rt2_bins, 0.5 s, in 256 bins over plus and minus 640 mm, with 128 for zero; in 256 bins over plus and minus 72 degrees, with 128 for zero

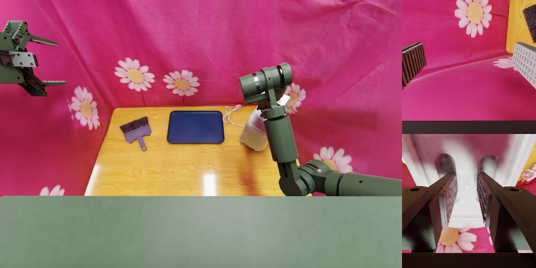R 518 -288 177, 35 -26 -90, 61 79 0, 22. L 459 397 471, 78 -2 -62, -62 2 -78, 85. Camera 63 7 745, 53 0 -85, 0 -100 0

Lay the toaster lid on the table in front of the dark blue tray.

0 128 128 131 128 128 128 217 128 128 128 128 128 128 0
